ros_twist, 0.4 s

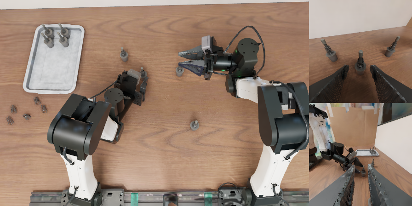R 409 -43 188, 9 100 0, 100 -9 1, 31. L 413 104 53, 87 -41 -28, -43 -91 0, 45. Camera 24 24 895, 33 3 -94, -1 -100 -3

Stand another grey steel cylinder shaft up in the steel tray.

right_twist: {linear: {x: 0.000, y: 0.000, z: 0.000}, angular: {x: 0.00, y: 0.00, z: 0.00}}
right_gripper: {position: 0.031}
left_twist: {linear: {x: 0.035, y: -0.019, z: -0.035}, angular: {x: 0.00, y: 0.01, z: 0.00}}
left_gripper: {position: 0.046}
